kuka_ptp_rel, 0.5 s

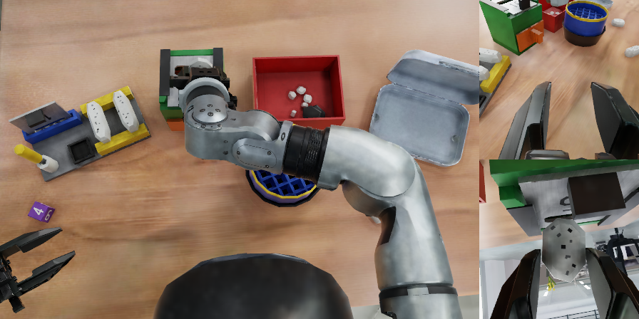R joints -96 -18 73 17 -61 -2 70, 393 61 141, 76 10 -64, 0 99 16, 34. L joints 46 62 44 -8 -60 -6 -79, 147 247 151, 48 -81 -34, -85 -53 7, 32. Camera 113 16 689, 25 -1 -97, -4 -100 0

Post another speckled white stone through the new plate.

R: PTP_REL {A1 -3.45, A2 7.82, A3 3.23, A4 12.17, A5 -1.46, A6 -2.32, A7 -1.34}
R: GRIP(0.0)
L: GRIP(31.1)
